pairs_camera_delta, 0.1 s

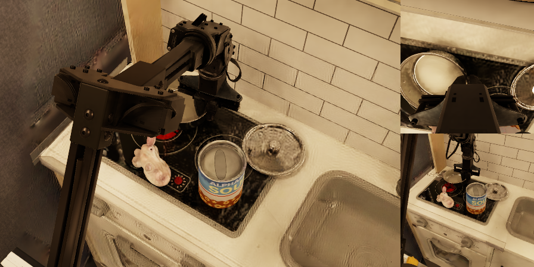R 11 -37 771, -4 57 82, 92 34 -19, 5. Camera 640, 0 -57 -82

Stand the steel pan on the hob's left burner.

position x=-1 y=+1 z=+2 rotation rx=+0.2 ry=-0.4 rz=+0.2 grip=-5
